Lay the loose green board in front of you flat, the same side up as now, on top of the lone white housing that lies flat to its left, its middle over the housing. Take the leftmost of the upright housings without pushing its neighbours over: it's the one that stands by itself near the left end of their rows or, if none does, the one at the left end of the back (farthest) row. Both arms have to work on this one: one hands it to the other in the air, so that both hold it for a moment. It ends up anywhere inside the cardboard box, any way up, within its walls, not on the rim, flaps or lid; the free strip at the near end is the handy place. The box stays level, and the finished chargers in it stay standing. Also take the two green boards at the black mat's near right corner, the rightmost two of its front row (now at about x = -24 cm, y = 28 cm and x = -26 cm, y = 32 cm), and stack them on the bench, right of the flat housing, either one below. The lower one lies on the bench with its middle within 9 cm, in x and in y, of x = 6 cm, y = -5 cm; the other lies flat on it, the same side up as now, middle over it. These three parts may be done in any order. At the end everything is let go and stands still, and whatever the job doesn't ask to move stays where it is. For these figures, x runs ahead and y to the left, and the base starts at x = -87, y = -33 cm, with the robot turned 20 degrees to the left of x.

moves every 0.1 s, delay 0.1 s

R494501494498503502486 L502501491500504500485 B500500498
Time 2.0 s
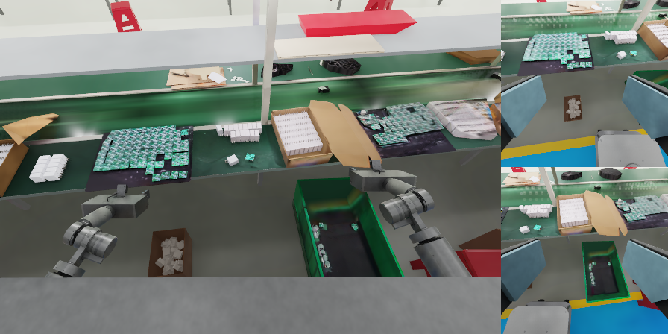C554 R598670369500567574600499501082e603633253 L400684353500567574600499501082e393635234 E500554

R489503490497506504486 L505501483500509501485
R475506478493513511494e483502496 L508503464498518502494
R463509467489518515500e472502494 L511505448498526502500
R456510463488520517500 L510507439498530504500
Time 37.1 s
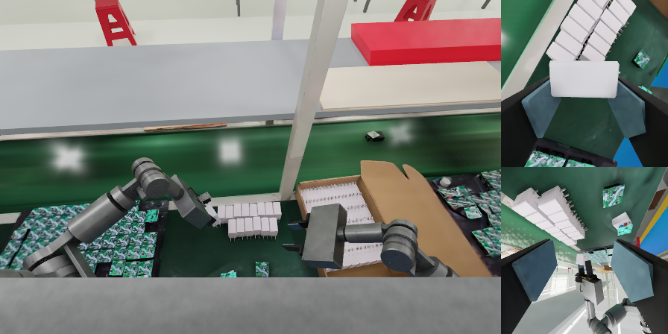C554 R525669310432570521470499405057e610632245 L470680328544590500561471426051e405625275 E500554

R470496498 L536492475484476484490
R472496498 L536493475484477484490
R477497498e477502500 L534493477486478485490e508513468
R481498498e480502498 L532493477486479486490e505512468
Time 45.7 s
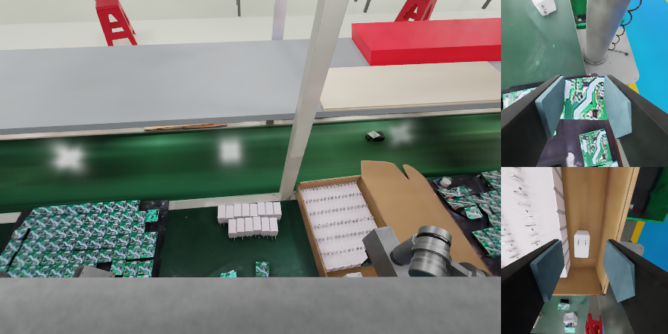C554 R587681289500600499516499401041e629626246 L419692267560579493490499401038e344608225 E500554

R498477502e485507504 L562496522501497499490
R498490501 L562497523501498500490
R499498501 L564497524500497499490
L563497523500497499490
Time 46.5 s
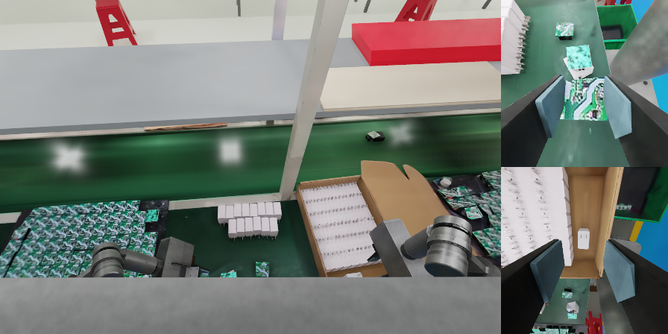C554 R586672290500600500516500401041e625627248 L471690287561580498498500400038e385634240 E500554

L561497522500497499490
L546498516
L530498510500499499490
L514499505
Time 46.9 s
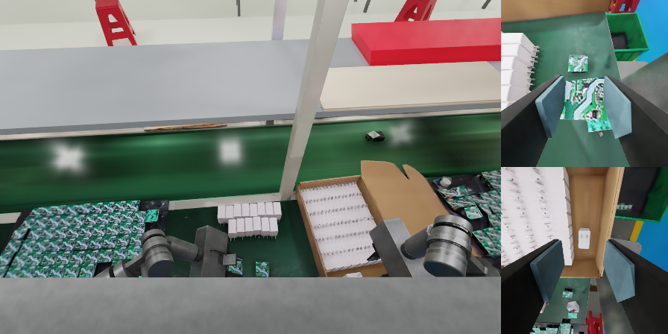C554 R586672290499600500516500401041e624628248 L493690294561579500500500400038e404636248 E500554

L503500502
hold
hold
hold
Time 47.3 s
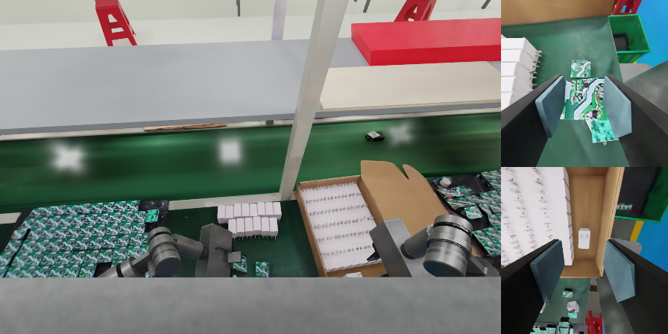C554 R586672290499600500516500401041e623628248 L495689295562579500501500400038e409635250 E500554

hold
L512502501
L524504503
L538509505
L547513506500501500490
L529523502
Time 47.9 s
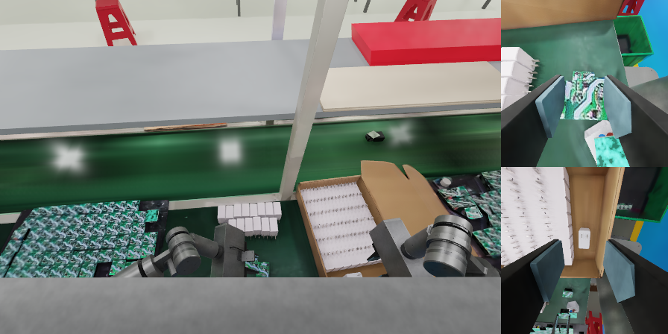C554 R586672290499600500516500401041e623628248 L510694297561579500501499400038e417634252 E500554

L510530501
L500525500
L500515500
L500508500e497499506
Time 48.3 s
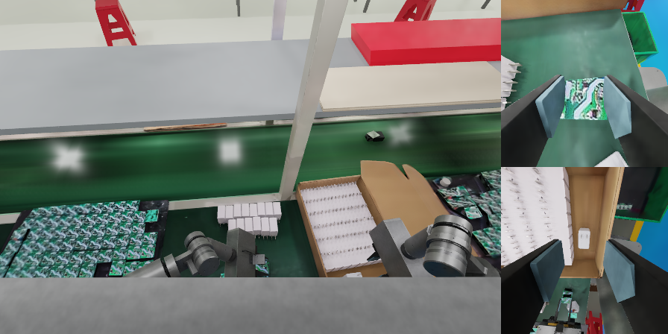C554 R586672290499600500516500401041e623628248 L512704298561579500500500400038e422632255 E500554

Le496500506
hold
hold
hold
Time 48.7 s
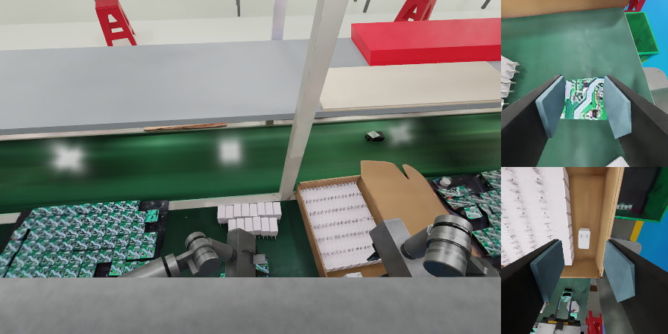C554 R586672290499600500516500401041e623628248 L512704298561579500500500400038e422632257 E500554

L500500500500500500524
L500500500500500500524
L500500500500500500513
hold
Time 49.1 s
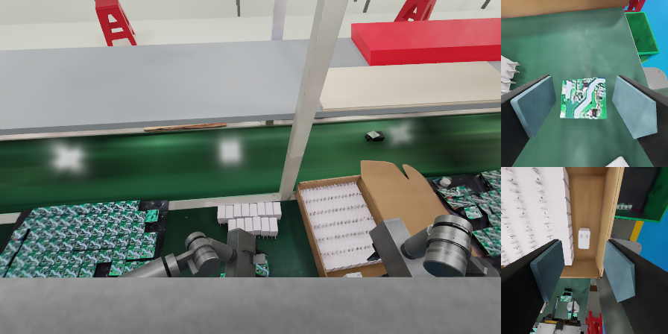C554 R586672290499600500516500401041e623628248 L512704298561579500500500400061e422632257 E500554

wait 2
L500491500
L500483500
L494468499
L487455498
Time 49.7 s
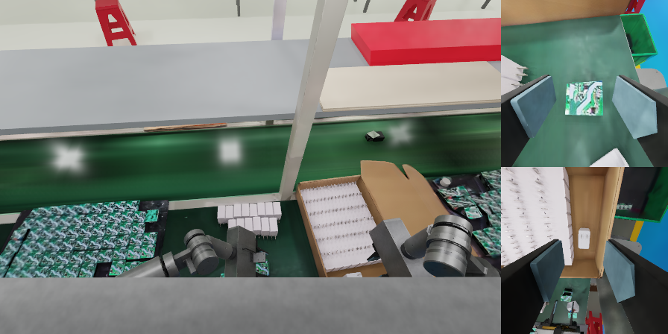C554 R586672290499600500516500401041e623628248 L511696298561579500500499400061e419633256 E500554

L472462497
L459471496
L465484497
L479490498
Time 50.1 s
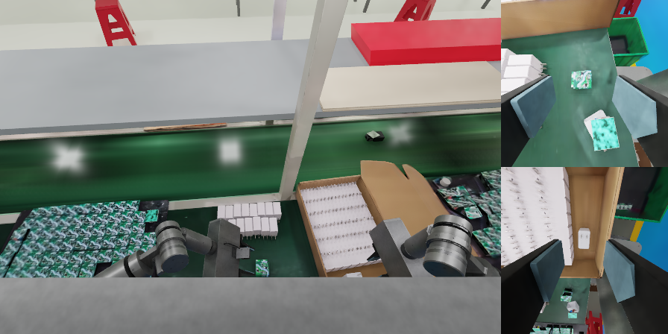C554 R586672290499600500516500401041e623628248 L499683296561579500500500400061e410635253 E500554

L489496499e497502493
L497500500e503501495
hold
hold
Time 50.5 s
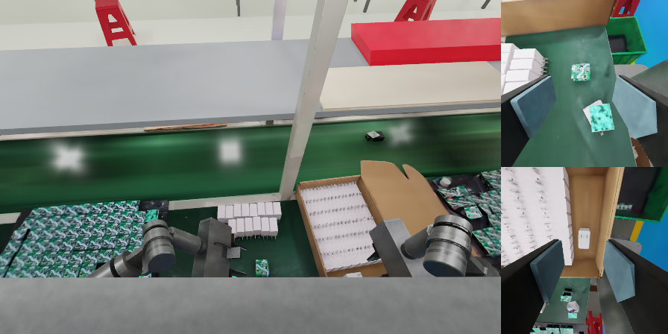C554 R586672290499600500516500401041e623628248 L495681296561579500500500400061e407635251 E500554

hold
hold
hold
hold
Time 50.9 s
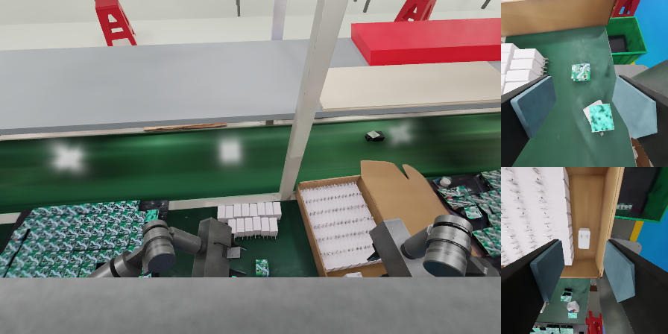C554 R586672290499600500516500401041e623628248 L495681296561579500500500400061e407635251 E500554

hold
hold
hold
hold
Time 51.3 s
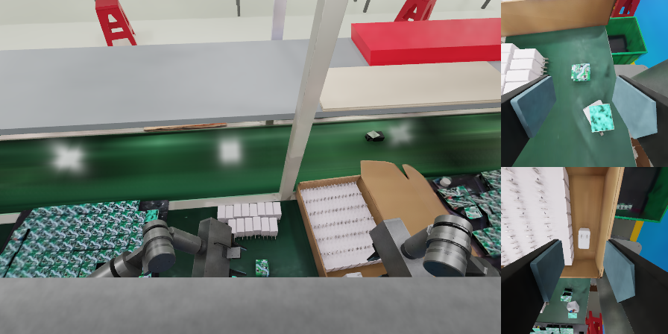C554 R586672290499600500516500401041e623628248 L495681296561579500500500400061e407635251 E500554

hold
hold
hold
hold
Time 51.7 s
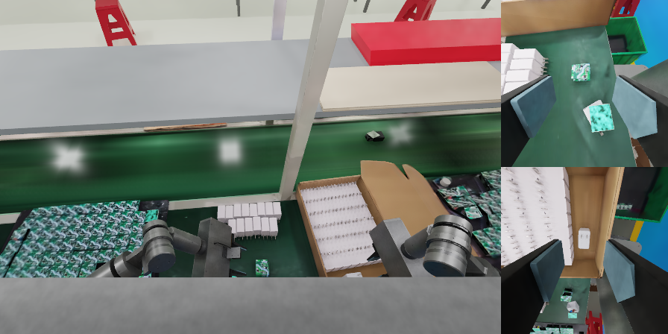C554 R586672290499600500516500401041e623628248 L495681296561579500500500400061e407635251 E500554

done
